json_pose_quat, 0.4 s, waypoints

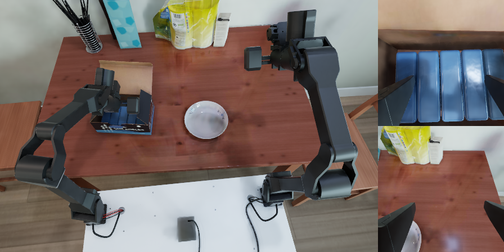R 354 -298 333, 76 2 -65, 2 -100 -1, 86. L 385 220 90, 46 -7 -88, -14 -99 0, 86. Camera -146 -22 845, 48 -2 -88, -9 -100 -2
{"right": {"position": [0.354, -0.298, 0.333], "rotation": [0.009, -0.907, -0.005, -0.420], "gripper": 0.086}, "left": {"position": [0.385, 0.220, 0.090], "rotation": [0.016, 0.968, -0.069, 0.241], "gripper": 0.086}}

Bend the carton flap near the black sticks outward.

{"right": {"position": [0.354, -0.298, 0.334], "rotation": [0.009, -0.907, -0.005, -0.421]}, "left": {"position": [0.388, 0.236, 0.106], "rotation": [0.018, 0.968, -0.070, 0.242]}}
